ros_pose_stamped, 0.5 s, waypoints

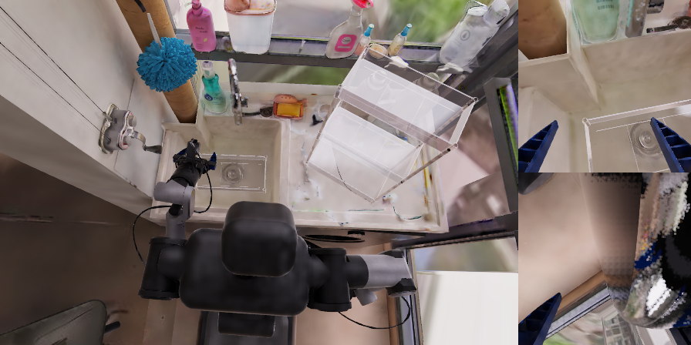R -39 -509 -278, 3 -24 -97, 82 -55 16, 102. L 433 222 81, 79 -11 -61, -14 -99 -1, 102. Camera -2 -22 1209, 31 0 -95, 6 -100 2
right_pose: {position: {x: -0.0391, y: -0.5092, z: -0.2784}, orientation: {x: 0.878, y: 0.463, z: -0.041, w: 0.115}}
right_gripper: {position: 0.1022}
left_pose: {position: {x: 0.4333, y: 0.2225, z: 0.0812}, orientation: {x: 0.894, y: -0.065, z: 0.442, w: 0.028}}
left_gripper: {position: 0.1022}

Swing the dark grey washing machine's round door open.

right_pose: {position: {x: -0.0928, y: -0.4709, z: -0.2755}, orientation: {x: 0.898, y: 0.422, z: -0.080, w: 0.098}}
